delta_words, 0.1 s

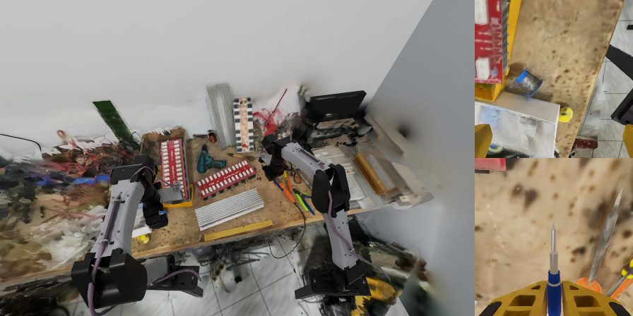R 163 800 516, -3 100 5, 85 0 53, 9. L -285 681 303, 1 100 5, 38 4 -93, 94. Camera 866, 0 78 62, 100 0 0

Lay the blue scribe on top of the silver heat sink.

R left 38 up 33 near 15 tipaway 2 tipleft 1 close 9 L right 0 tipaway 0 open 1
